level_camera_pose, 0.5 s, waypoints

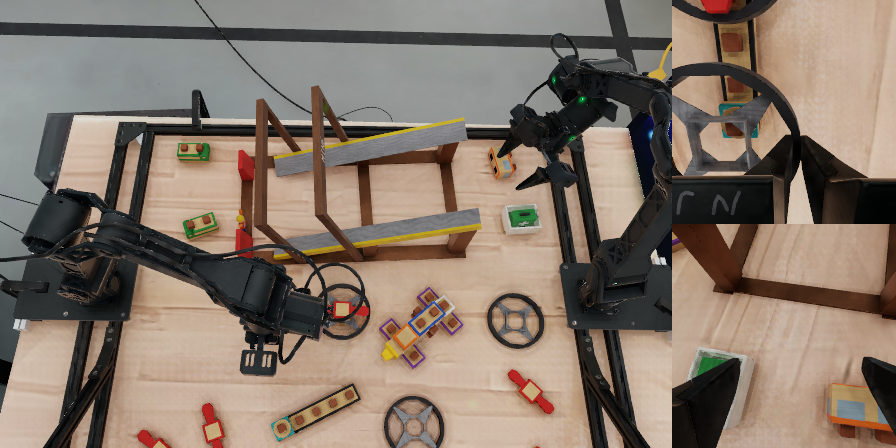R 350 939 522, -57 78 -28, -28 13 95, 78. L -113 953 213, 0 100 0, -5 0 -100, 5. Camera 1029, 1 92 40, 100 -1 0
R587735381443578472472513595078 L472738303500600500495500400005

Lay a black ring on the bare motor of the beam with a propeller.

R597745397431571488483500599078 L472738303500600500495500400000
